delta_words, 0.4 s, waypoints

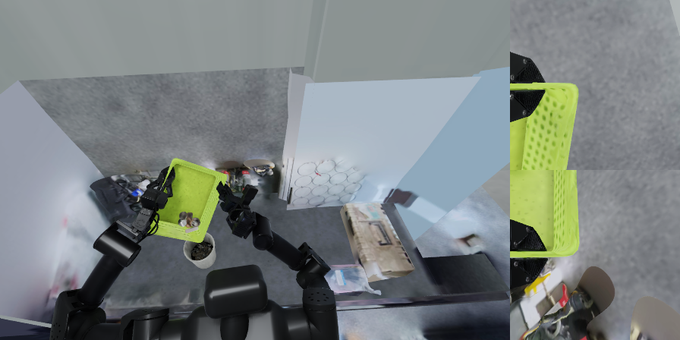R -173 818 621, -44 19 88, 71 67 21, 6. L -364 698 608, 19 -7 98, 90 41 -15, 6. Camera 1188, -2 76 65, 100 2 0

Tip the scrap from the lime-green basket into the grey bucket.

R left 17 down 24 away 14 tipaway 4 cw 1 tipleft 5 close 6 L left 12 down 8 away 8 tipaway 5 cw 1 tipleft 4 close 6
